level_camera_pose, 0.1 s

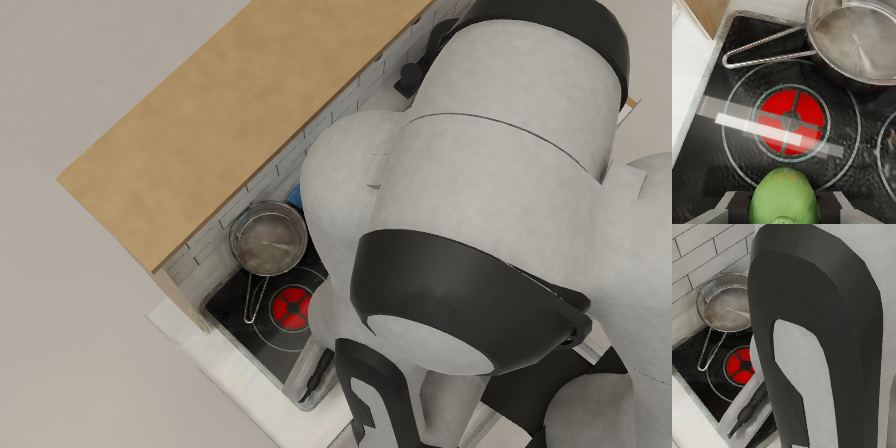R -8 1003 189, -19 98 8, 47 2 88, 33. Camera 1036, 0 95 30, 100 0 0
R498751297481598508547502588033

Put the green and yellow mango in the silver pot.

R498751297481598508547502588026
